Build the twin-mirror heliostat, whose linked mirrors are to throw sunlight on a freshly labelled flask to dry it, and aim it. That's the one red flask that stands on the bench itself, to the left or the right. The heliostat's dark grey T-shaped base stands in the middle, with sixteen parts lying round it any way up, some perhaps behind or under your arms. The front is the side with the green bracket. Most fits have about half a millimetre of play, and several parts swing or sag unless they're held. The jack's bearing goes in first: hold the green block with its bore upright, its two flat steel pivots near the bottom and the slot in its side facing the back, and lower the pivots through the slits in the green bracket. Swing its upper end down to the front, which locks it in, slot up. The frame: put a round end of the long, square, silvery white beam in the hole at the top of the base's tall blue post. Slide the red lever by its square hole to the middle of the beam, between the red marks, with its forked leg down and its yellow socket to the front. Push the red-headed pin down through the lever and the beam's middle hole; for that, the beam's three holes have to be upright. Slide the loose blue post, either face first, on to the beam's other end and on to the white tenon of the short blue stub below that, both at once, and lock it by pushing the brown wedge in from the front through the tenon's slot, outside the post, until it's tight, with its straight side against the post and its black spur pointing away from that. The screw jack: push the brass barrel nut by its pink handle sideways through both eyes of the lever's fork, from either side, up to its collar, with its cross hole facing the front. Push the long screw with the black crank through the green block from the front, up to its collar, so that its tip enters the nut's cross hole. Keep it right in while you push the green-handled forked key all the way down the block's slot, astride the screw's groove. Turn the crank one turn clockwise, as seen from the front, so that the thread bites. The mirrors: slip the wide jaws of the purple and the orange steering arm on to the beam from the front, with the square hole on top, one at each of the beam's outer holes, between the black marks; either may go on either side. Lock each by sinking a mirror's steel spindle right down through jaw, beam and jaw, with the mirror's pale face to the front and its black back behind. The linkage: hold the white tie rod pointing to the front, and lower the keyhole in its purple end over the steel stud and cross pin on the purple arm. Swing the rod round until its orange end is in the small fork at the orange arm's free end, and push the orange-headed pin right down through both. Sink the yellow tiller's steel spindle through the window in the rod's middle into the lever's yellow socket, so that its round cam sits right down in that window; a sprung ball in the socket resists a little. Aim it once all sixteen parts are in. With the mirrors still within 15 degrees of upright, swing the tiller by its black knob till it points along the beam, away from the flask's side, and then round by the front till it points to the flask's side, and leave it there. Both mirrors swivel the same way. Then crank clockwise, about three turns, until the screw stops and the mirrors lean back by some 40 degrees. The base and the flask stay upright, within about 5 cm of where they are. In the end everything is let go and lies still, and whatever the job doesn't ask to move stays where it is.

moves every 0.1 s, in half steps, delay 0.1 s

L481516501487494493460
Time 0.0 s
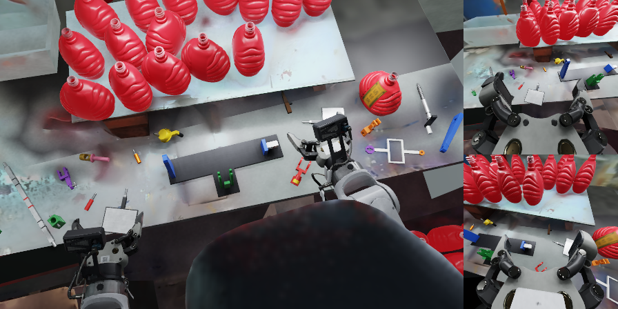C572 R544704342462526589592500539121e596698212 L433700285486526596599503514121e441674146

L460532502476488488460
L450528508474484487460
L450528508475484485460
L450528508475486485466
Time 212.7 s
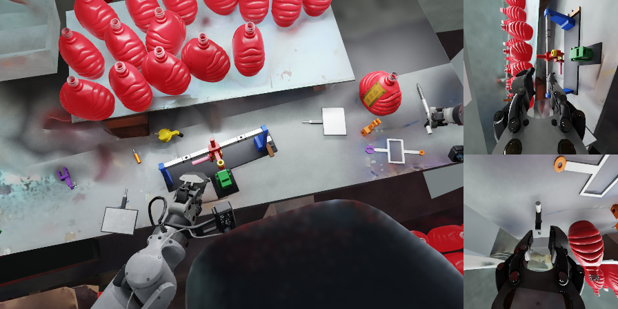C572 R644742360498594533400499494032e628667263 L481707306531539587517588455024e417683185

R510512503501504498500
R510512503
R506508502
hold
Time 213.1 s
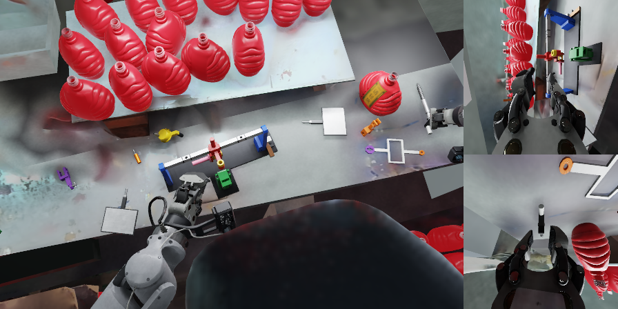C572 R645745360499594533400500496032e626667264 L481707306531539587517588455024e417683185

hold
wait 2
R498514506
R498524508
R497526505
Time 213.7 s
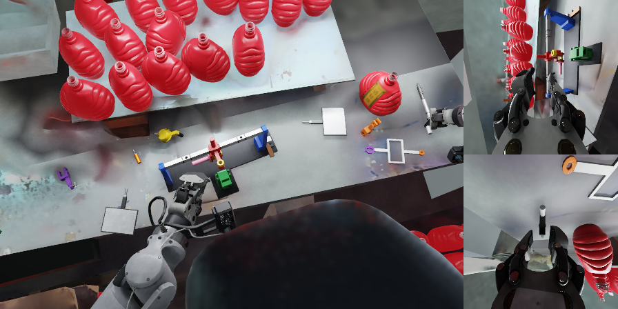C572 R646747361499594534400501496032e625668265 L481707306531539587517588455024e417683185

R498520506
R498516506
R497514505
R497508503
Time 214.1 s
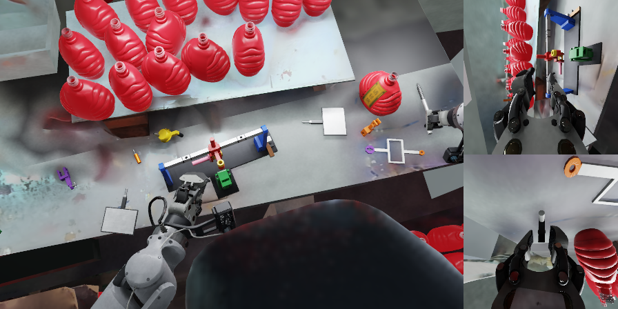C572 R646751362499594533400500496032e623669268 L481707306531539587517588455024e417683185

R499508504
R501512504
R498514506
R499508504500500500468
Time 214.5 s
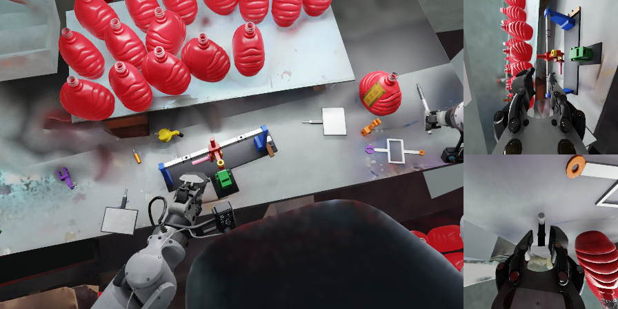C572 R646753362499594533400500496032e621669270 L481707306531539587517588455024e417683185

R498502501500500500468
R500500500500500500480
R500500500500502500484
R502500499500502500484
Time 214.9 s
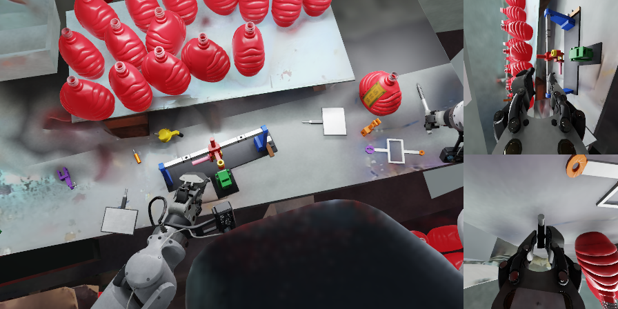C572 R645753363499594534400500496017e620669271 L481707306531539587517588455024e417683185

R500500500500500500484
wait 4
R502476484
R502450469
R510462445500498500490
